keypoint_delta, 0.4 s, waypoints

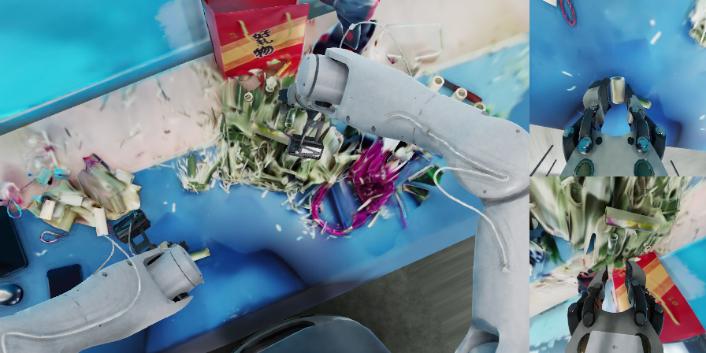R 64 1032 410, -19 96 19, -97 -21 10, 31. L -212 1107 99, -20 94 27, 80 0 60, 23. Camera 1148, 0 97 24, 100 0 0

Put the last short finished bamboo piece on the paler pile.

R500499501505502499496500500 L500480500481500487518500514
